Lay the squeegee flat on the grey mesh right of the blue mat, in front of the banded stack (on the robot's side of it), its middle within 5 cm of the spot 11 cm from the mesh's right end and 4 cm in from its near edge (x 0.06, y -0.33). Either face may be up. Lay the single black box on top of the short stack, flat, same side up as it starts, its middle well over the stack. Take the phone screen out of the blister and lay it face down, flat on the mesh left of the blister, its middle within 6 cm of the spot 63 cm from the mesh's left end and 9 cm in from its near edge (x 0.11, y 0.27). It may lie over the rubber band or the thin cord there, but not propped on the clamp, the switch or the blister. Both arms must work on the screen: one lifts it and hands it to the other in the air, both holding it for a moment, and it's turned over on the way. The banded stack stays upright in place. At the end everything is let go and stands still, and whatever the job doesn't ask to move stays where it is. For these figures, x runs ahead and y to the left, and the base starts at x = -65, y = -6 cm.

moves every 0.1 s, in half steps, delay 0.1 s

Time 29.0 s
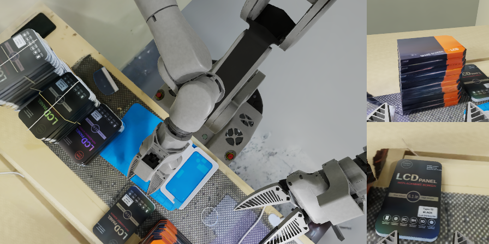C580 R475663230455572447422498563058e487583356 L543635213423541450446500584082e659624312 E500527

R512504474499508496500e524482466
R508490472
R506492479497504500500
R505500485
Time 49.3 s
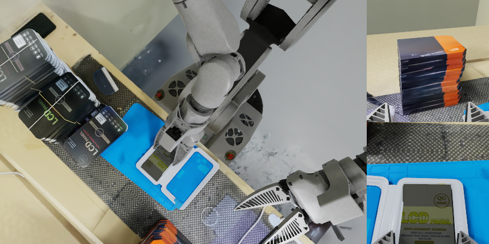C580 R492675252463583457424501566066e486554349 L543634213423541450446500584083e659624312 E500527

R498500513
R498498510
R498500507
R497502505
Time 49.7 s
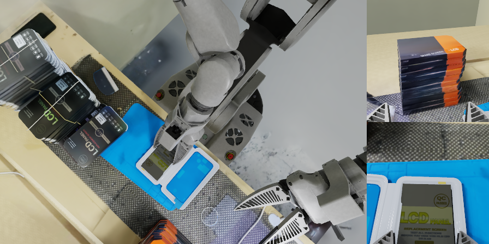C580 R492675253464583457424500565066e486554349 L543634213423541450446500584083e659624312 E500527

R497504505
R497504505
R500500500
hold
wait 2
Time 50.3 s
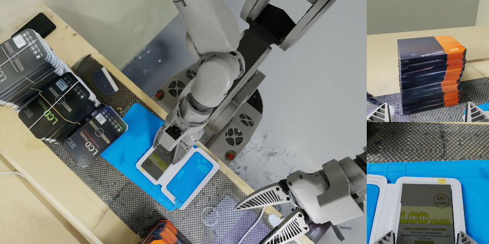C580 R492675253463583457424500565066e486554349 L543634213423541450446500584083e659624312 E500527

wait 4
R503498500499502498500
R504494499497504500500
R502496499
R500498497
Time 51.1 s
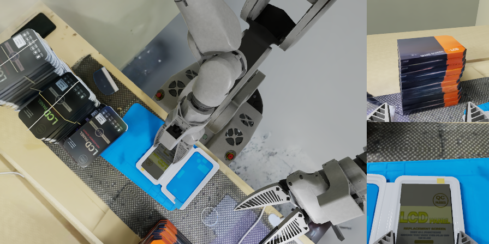C580 R492675253463583458425500567066e486554349 L543634213423541450446500584083e659624312 E500527

R500498497
R499498496
R499498496
hold
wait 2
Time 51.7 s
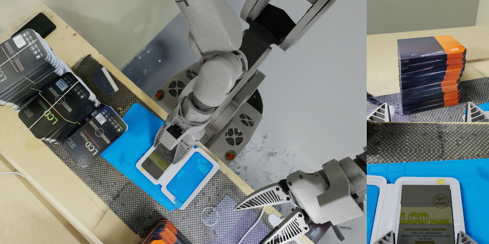C580 R492674253463583458426501567066e486554349 L543634213423541450446500584083e659624312 E500527

hold
R499500498500500500506
R500502500500500500506
hold
R500504500
R500504500
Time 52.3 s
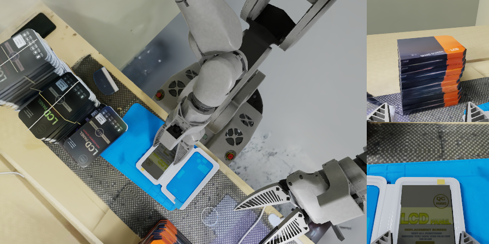C580 R492674253463582458426501567071e486554349 L543634213423541450446500584083e659624312 E500527

R499506498
R499506498
R500506500
R500506500
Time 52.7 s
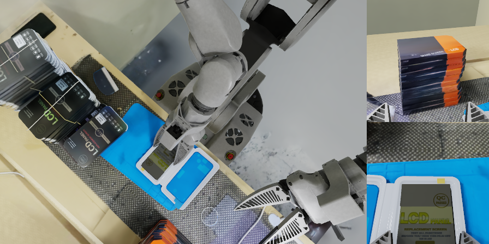C580 R492675253462583458426501567071e486554348 L543634213423541450446500584083e659624312 E500527

R500504500
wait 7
R498504501500500500495
R498504501500500500495
R498502501502500499490
R501502502502500499490
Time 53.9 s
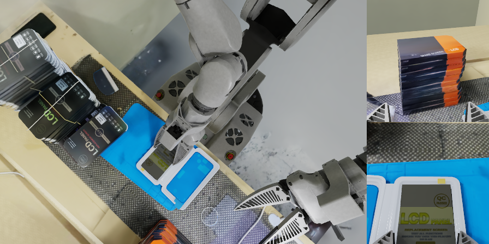C580 R492675253462582457426501567067e487555348 L543634213423541450446500584083e659624312 E500527

R500502503502500499490
R500500500500500500495
R500500500500500500495
R500500500500500500495
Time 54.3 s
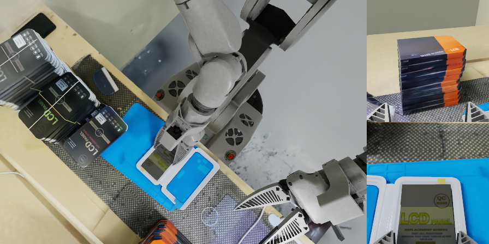C580 R492675253463582457426501567066e486555348 L543634213423541450446500584083e658624312 E500527

R500500500500500500505
R502478499 L493504504512500508500
R503458497 L485508510524502516500
R506454492491502489500 L482508510531502521500
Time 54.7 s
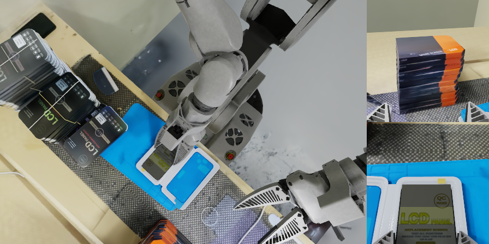C580 R493673252463582457425501567066e486554349 L542635214422541453446494584083e657624312 E500527

R509464489480502477500 L482508510531500521500
R508470485475502471500 L481508511533500519500
R507472481474502470500 L479508513533502519500
R510472481473502468500e449532573 L479506510531502521500e475504487
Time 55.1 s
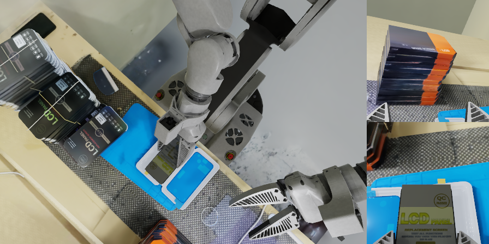C580 R496668251474581448426517565066e480551356 L540637216417539461449472581083e651627312 E500527

R511476482473502468500e456542575 L479506510531502521500e480502489
R508482488475504468500 L484510509531500518500
R509480487475504468500 L482508510533500519500
R511478485474502470500 L479504513531502521500
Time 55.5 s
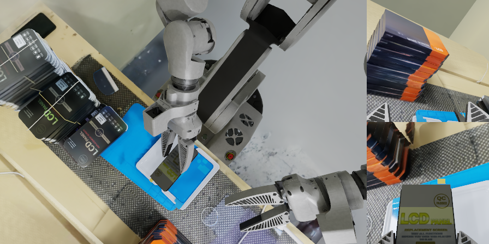C580 R500662246493573432434548558066e471558371 L536639218411534471456445571083e646627309 E500527

R511480485474502470500 L479504513531502521500e495496485
R511480485474502470500 L479506513531502521500e510492484
R512482487475502468500 L490516504531500518500
R511486488475502468500 L490512504531500518500
